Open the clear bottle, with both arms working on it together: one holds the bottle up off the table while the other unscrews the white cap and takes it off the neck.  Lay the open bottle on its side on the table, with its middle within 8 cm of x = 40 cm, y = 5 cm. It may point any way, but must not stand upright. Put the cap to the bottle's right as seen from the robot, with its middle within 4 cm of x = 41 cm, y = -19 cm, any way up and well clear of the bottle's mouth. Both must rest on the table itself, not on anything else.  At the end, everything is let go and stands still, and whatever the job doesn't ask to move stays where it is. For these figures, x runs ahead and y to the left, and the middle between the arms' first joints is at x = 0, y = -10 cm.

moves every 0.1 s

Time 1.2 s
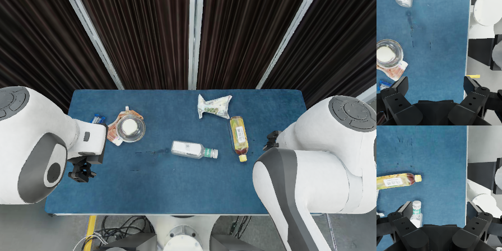C566 R559651285499600499494499400085e556567167 L433650289500600501498501400085e431568171

L508503503
L515506506
L531513512500501500500
L540517516500502500500
L549521519500502500500
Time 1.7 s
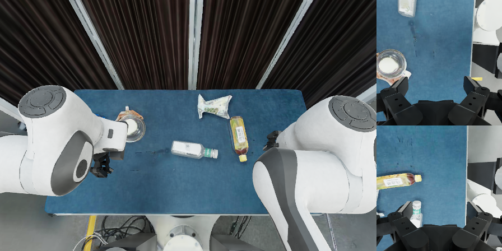C566 R559651285499600499494499400085e556567167 L445656294500600501496501400085e432565178

L552523521499502500500
L553525521499503500500
L552525522500503500500
L551526521500503499500
L550527520
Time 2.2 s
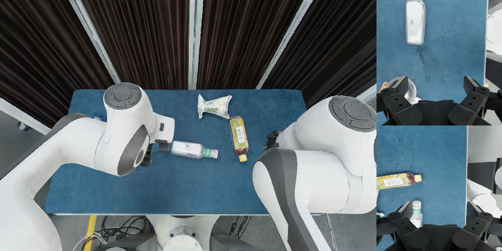C566 R559651285499600499494499400085e556567167 L469667303500600501491501400085e435560197

L550530520500502500500
L549532520500503500500
L546534519500503500500
L544537519500503500500
L540542518
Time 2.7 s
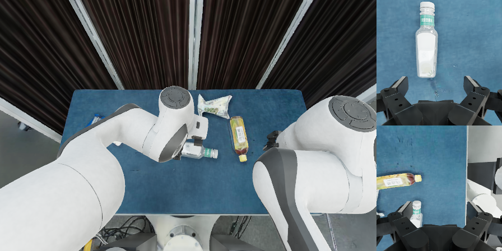C566 R559651285499600499494499400085e556567167 L496687313500600500486500401085e443563225

L538545515500502501500
L526544512
L517540509500501500500
L507527505
L503518503
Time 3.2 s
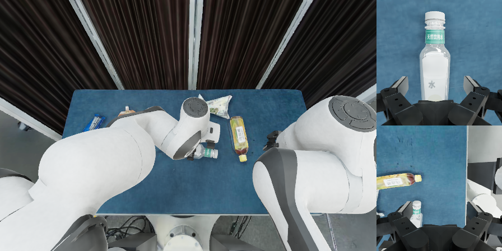C566 R559651285499600499494499400085e556567167 L506706317500600500483500401085e449571244

L501506501
L501502501
hold
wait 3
L502514500
L504524500
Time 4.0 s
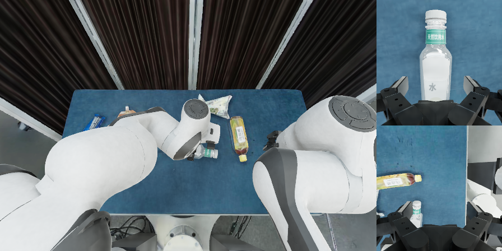C566 R559651285499600499494499400085e556567167 L507710317500600500483500401085e450572246

L505528501500501500500
L503520502
L501511503
L501510501
L501511500
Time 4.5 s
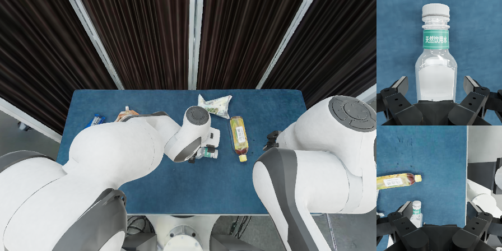C566 R559651285499600499494499400085e556567167 L508719317500600500483500402085e453577252

L501509501
L500507501
L501507501
L501507500
L501505501500501500460
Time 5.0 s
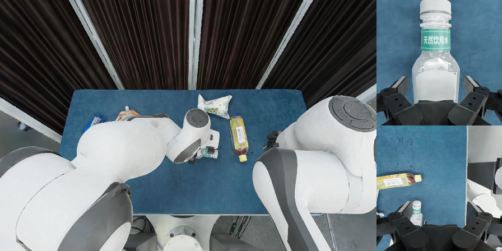C566 R559651285499600499494499400085e556567167 L508723317500600500482500402083e454579254

L500504501500501500460
L500502501500500500460
L500501500500500500460
L501500500500500500460
L501500500500500500460
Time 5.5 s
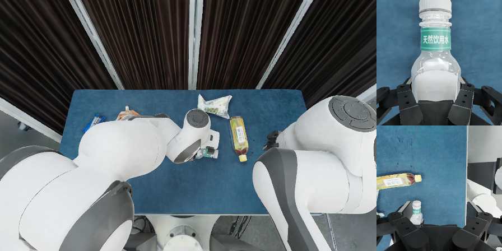C566 R559651285499600499494499400085e556567167 L508723317500600500482500402056e454579255

L500500500500500500460
L500500501500500500460
R492501503499503502500 L499491500
R483501506498505504500 L499482500
R469503512496509507500 L494466497499499493490
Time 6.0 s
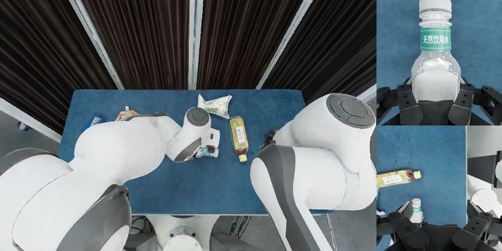C566 R556652286496600498490498400085e556567168 L508721318499600500482500402056e454578254

R462503514494513510500 L490457493498498486490
R459504515493516513500 L479457490498497479490
R461503515492518513500 L477463488498496478490
R477501509495510508500 L488479490498498485490
R477502508495510508500 L487483490498499486490
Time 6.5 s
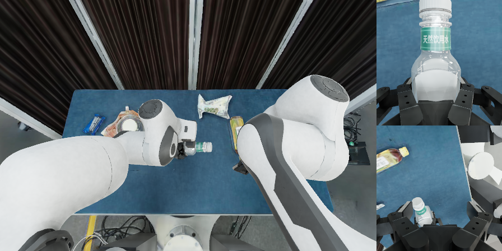C566 R539654293476597491468483407085e557562182 L499702315528596498488502401056e441567239

R486500503497508506500 L494489493499499490490
R477503507496510509500 L480482491499497484490
R470504511494515511500 L473480486498497481490
R461506514493519514500 L468475483498496474490
R463508514493518513500 L463481483499497479490
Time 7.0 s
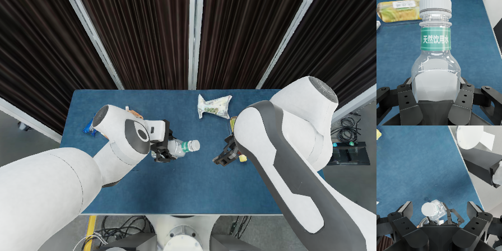C566 R526655297457590491450467420085e557561188 L489693310556583497494500400056e438562227

R463507512493518514500 L469486484499498482490
R461510511493518514500 L479491490499498489490
R459513512493518514500 L484493493500499492490
R461516510494516512500 L494497496
R465516509495514510500 L500498498
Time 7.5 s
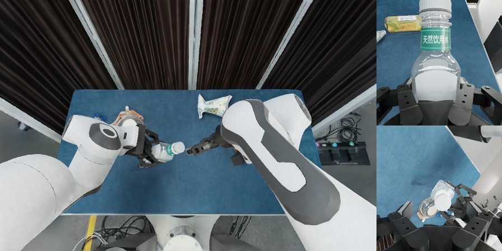C566 R505661303433574499438443446085e557560198 L478689305571571497496500400056e437561222

R476514505497509506500
R483511503498506504500
R493504501499503502500
R497501501
hold
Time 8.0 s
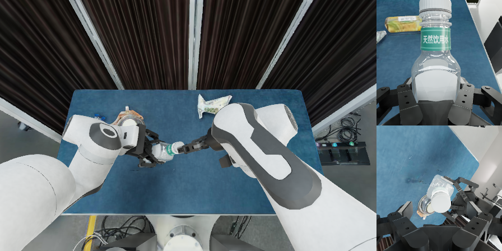C566 R499665304429571502437439452085e556559201 L479689305571571497496500400056e437561222

hold
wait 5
R496504501500500500470
R492506501500500500470
R491507502500500500474
R493505502500500500483
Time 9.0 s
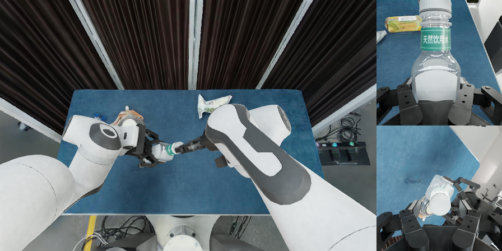C566 R496667304430571502437439452063e555560203 L479689305571571498497500400056e437561222

R496502502500500501492
R496503501
R495505500
R494506500
R496504500501500500460
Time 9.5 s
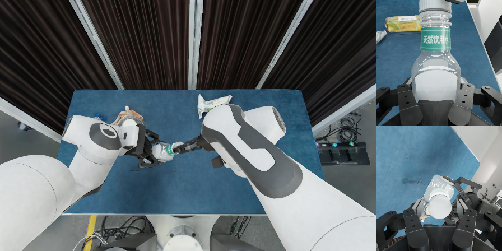C566 R494669304429571502437438452053e554560206 L479689305571571498497500400056e437561222

R499501501501500500460
R500499501500500500460
R500499500500500500460
R500500500500500500465
R500500500500500500465
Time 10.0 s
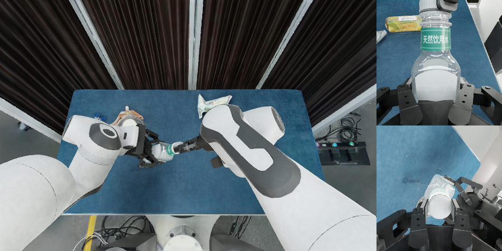C566 R494669305429571502437439452035e554560206 L479689305571571498497500400056e437561222

R500500500511489500465 L500501499
R500500500522477499490
R500500500531468500490 L499501500
R500500500536464500490 L499501500
R500499500538462500490 L498502500
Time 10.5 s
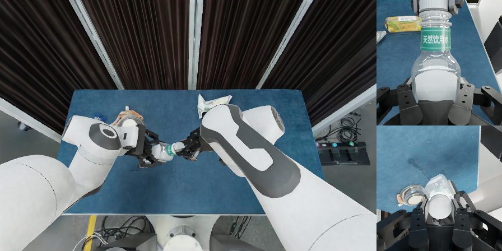C566 R494669304430571502473476407035e555560206 L479689305571570498497500400056e437561222

R500500500539462500490 L497503500
R500500500537463500490 L497504500
R500499500523477500490 L497503501
R500499500523477500490 L497503501
R499500499531469500490 L497503501
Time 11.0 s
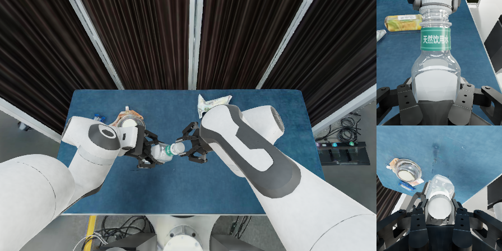C566 R494669305430571502529531410035e555560206 L478690304571570498497500400056e437561222

R500500500534466500490 L496504501
R500500499518482500490 L497503501
R500500499504496501490 L498501501
hold
hold
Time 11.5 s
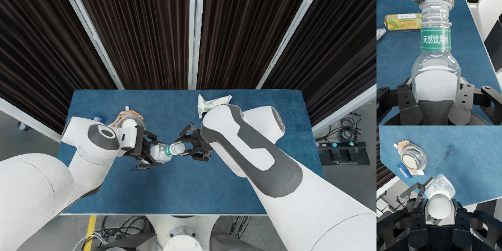C566 R494669305429571502548550427035e555560206 L477690304571570498496500400056e436561223

hold
hold
R504496499 L498502501
R508492499 L496504501
R521490499500500495490 L488505501500500506490
R532491500500500490490 L480504501500500511490
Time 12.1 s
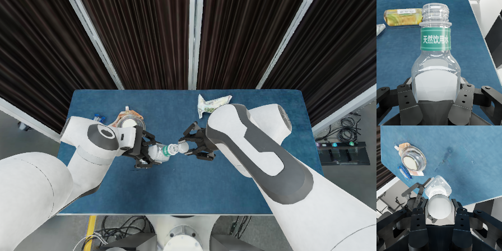C566 R499667305432573502549548428035e556560204 L473692305567574498497500400056e436561223

R538513501499500483490 L477507500500500516490
R539534501499500479490 L478513498500500519490
R531552502499500475490 L482521498500500521490
R521551503499500475490 L486522499500500521490
R514549503499500475490 L489523499500500520490
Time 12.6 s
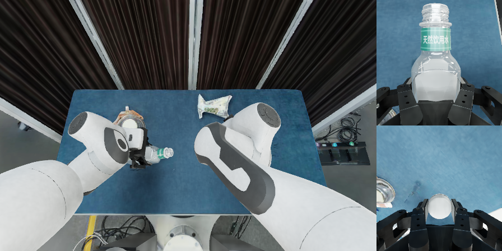C566 R514686305465594500564525427035e554560210 L464699305538592499497500400056e438561222

R514551503500501475490 L490525500500500521490
R513556503500501476490 L492527500501500521490
R510558503500500477490 L493528500501500521490
R507553504500500485490 L494529500500500518490
R505547506501501492490 L493530501500500516490
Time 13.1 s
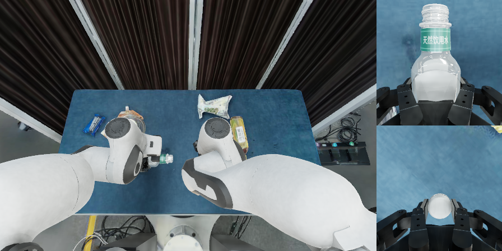C566 R519714305499600499568500427035e548566232 L460712305506600499497500400056e435564232

R503534505 L496529502500500509490
R501527503 L499528501500500504490
R499517503 L499519500
R500512502 L498510501
R500507502 L500504501
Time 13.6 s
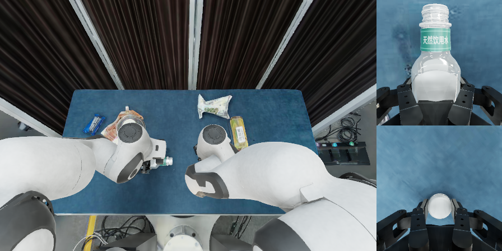C566 R520725305500600499568499427035e546572243 L459722305500600499497499400056e432569244

R499504502 L501504500
R499501502 L501503500
R500500502
hold
hold
hold
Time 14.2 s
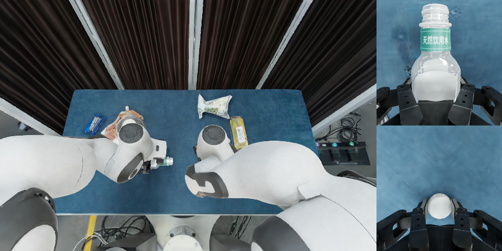C566 R520726305500600500568500427035e546572244 L459723305500600499497499400056e432569244

R500500501500500500540 L500501499500500500529
R500500501500500500540 L500500499500500500529
R500500501500500500540 L500500500500500500529
R500499500500500500540 L500499500500500500522
R500493500500500500533 L500492500500500500513
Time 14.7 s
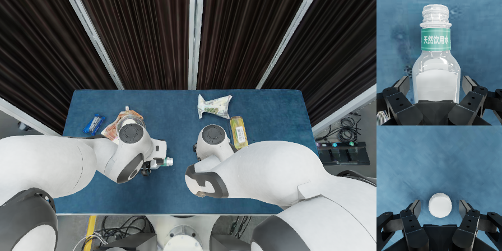C566 R519725306500600500568500427066e546571242 L460723305500600500497500400083e432568243

R500486500500500500524 L500485500
R500467499500500500515 L499467499
R500454498499500501506 L499456498
R500444497 L499446497
R500445497 L500445497
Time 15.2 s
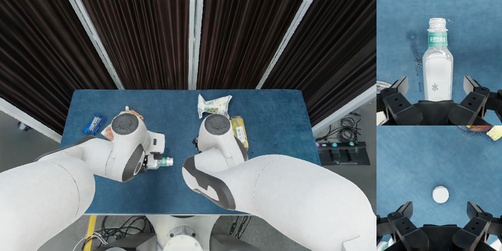C566 R520705306500600500568500427085e549564228 L459703306499600500497500400085e438562224

R499457497 L500455498
R499467498 L500466499
R499485499 L501486498
R499495499 L500497498
R499502498 L500502498
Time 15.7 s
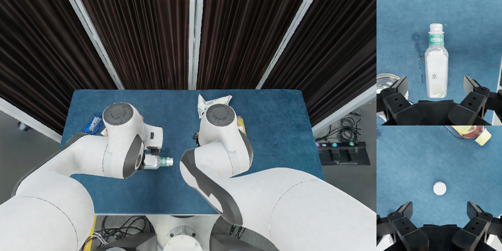C566 R520694306500600499568499427085e551561217 L459692305499600500497500400085e443560211

R499501499
hold
hold
hold
hold
hold
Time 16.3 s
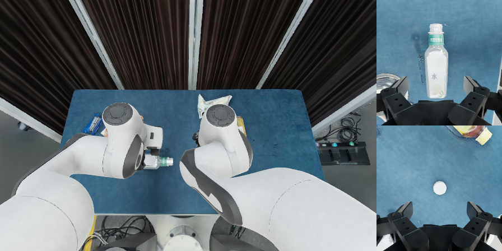C566 R519694306500600499568500427085e551561217 L459692305500600500497500400085e443560211

hold
hold
hold
hold
hold
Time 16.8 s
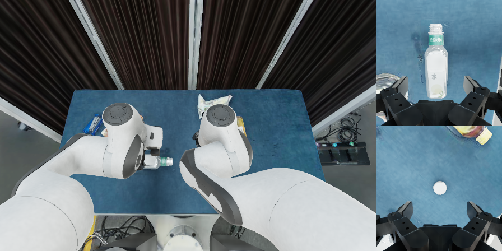C566 R519694306500600499568500427085e551561217 L459692305500600500497500400085e443560211

hold
hold
hold
hold
hold
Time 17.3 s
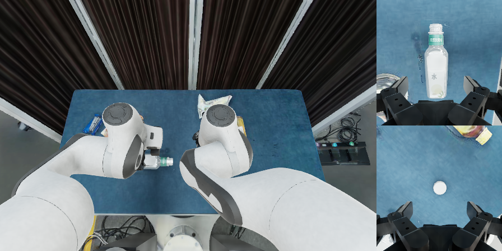C566 R519694306500600499568500427085e551561217 L459692305500600500497500400085e443560211

done
